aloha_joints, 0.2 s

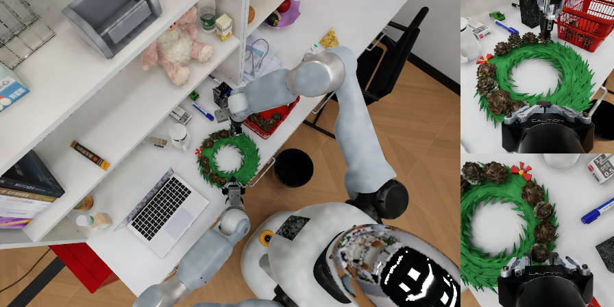R joints -129 -74 45 90 103 -22 -20, 497 -198 66, 5 7 -100, 87 -50 1, 32. L joints 11 -50 74 -120 -79 19 -45, 366 -54 38, 48 -48 -73, -71 -71 0, 0. Camera 223 118 1227, 18 -20 -96, -73 -68 0
[0.185, -0.866, 1.293, -2.092, -1.384, 0.329, -0.786, 0.00, -2.251, -1.283, 0.786, 1.570, 1.791, -0.393, -0.341, 0.31]

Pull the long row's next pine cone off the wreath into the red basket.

[0.189, -0.868, 1.298, -2.082, -1.389, 0.335, -0.783, 0.00, -2.203, -1.278, 0.782, 1.591, 1.789, -0.408, -0.364, 0.18]
